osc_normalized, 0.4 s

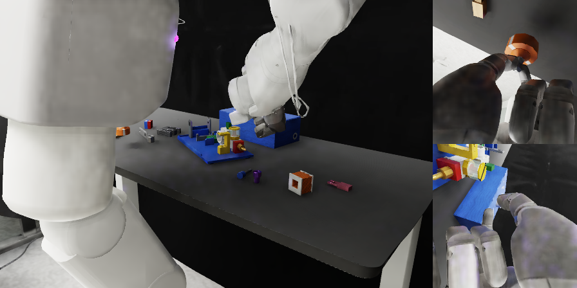R 370 -153 131, 30 87 -40, -70 48 52, 18, tips -39 -86 193, -36 -109 192, -19 -80 97, 0 -82 92, 20 -87 81. L 219 229 77, -23 8 -97, -33 -94 0, 6, tips -37 93 190, -37 105 191, -17 78 100, 1 80 93, 21 82 84. Camera -416 -699 347, 73 62 -30, 65 -76 0

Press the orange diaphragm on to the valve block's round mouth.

[0.154, 0.183, 0.204, -0.027, -0.271, 0.267, 0.60, 0.000, 0.000, 0.000, 0.000, 0.000, 0.000, 0.000, 0.000, 0.000, 0.000, 0.000, 0.000, 0.000, 0.000, 0.000, 0.001, -0.003, 0.000, -0.004, -0.002, -0.001, 1.00, 0.000, 0.000, 0.000, 0.000, 0.000, 0.000, 0.000, 0.000, 0.000, 0.000, 0.000, 0.000, 0.000, 0.000, 0.000]
